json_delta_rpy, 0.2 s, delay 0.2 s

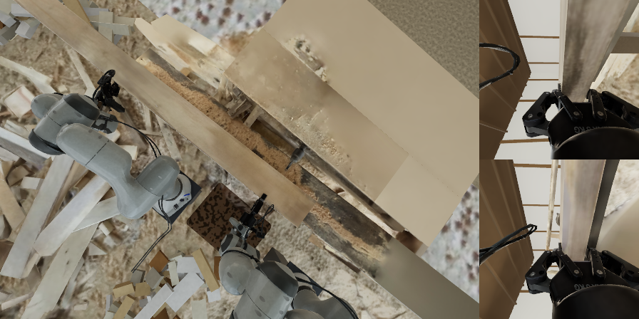R 244 14 31, 100 8 -2, -2 -1 -100, 53. L 246 1044 26, 94 34 -4, -3 -2 -100, 53. Camera 196 127 1094, 11 9 -99, 63 -78 0

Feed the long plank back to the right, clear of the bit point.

{"right": {"position": {"x": -1.4, "y": 5.7, "z": -0.1}, "grip": 0.15}, "left": {"position": {"x": -0.3, "y": 2.0, "z": -0.6}, "rotation": {"roll": 0.1, "pitch": -0.1, "yaw": -0.2}, "grip": 0.14}}
